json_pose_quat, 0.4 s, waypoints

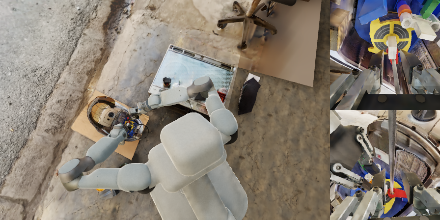R 427 203 202, 13 81 -57, 98 -17 -2, 24. L 396 219 136, 33 -19 -92, 50 87 0, 24. Camera 23 89 1531, 23 -13 -96, -49 -87 0
{"right": {"position": [0.427, 0.203, 0.202], "rotation": [0.304, -0.682, -0.567, -0.347], "gripper": 0.024}, "left": {"position": [0.396, 0.219, 0.136], "rotation": [0.189, 0.254, 0.947, -0.049], "gripper": 0.024}}

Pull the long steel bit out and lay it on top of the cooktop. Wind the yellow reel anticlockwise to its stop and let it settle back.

{"right": {"position": [0.427, 0.209, 0.195], "rotation": [0.306, -0.681, -0.564, -0.354]}, "left": {"position": [0.399, 0.217, 0.126], "rotation": [0.189, 0.257, 0.947, -0.049], "gripper": 0.023}}
